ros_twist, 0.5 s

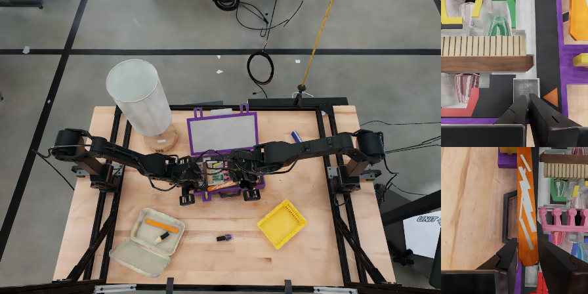R -15 -51 127, -5 37 -93, 99 16 1, 15. L -6 110 52, 6 -46 -89, -99 -11 -1, 0. Camera -299 4 1055, 41 1 -91, 1 -100 -1

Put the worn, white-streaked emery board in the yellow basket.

right_twist: {linear: {x: -0.067, y: -0.122, z: 0.004}, angular: {x: -0.10, y: -0.02, z: 0.07}}
right_gripper: {position: 0.000}
left_twist: {linear: {x: 0.015, y: -0.018, z: 0.032}, angular: {x: 0.06, y: 0.01, z: 0.00}}
left_gripper: {position: 0.016}
